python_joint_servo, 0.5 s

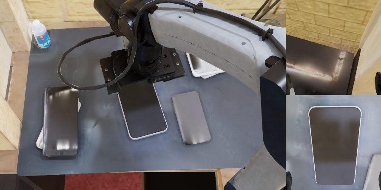R joints 20 95 68 -60 0 25, 282 -125 89, 6 2 -100, -7 -100 -2, 98. L joints 19 51 65 -49 16 10, 271 274 313, 83 -1 -56, 0 -100 2, 98. Camera -5 4 721, 37 -18 -91, -36 -93 4
right.servo_j([0.354, 1.654, 1.184, -1.045, -0.001, 0.430])
right.gripper.move(0.098)
left.servo_j([0.332, 0.893, 1.140, -0.861, 0.283, 0.170])
left.gripper.move(0.098)

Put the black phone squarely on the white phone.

right.servo_j([0.419, 1.699, 1.263, -1.091, -0.011, 0.522])
right.gripper.move(0.093)
